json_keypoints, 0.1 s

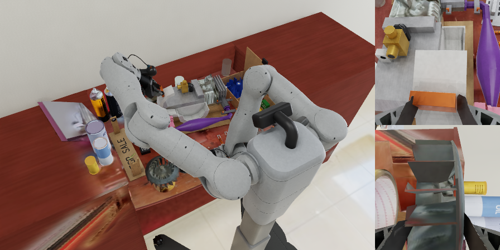R 255 242 114, 25 96 -11, 3 10 99, 46. L 537 170 278, 5 -66 -75, -99 9 -14, 37. Camera -363 525 1178, 57 -31 -76, -48 -88 0
{"right": {"points": [224.7, 126.3, 126.9, 253.7, 238.5, 81.6, 255.7, 245.1, 147.0]}, "left": {"points": [531.2, 248.4, 368.3, 509.0, 172.1, 273.9, 565.3, 167.0, 282.1]}}

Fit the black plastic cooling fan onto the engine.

{"right": {"points": [243.3, 121.6, 137.0, 269.5, 237.3, 116.7, 268.5, 239.3, 137.3]}, "left": {"points": [531.2, 248.4, 368.2, 512.7, 171.7, 274.5, 561.6, 167.3, 281.6]}}
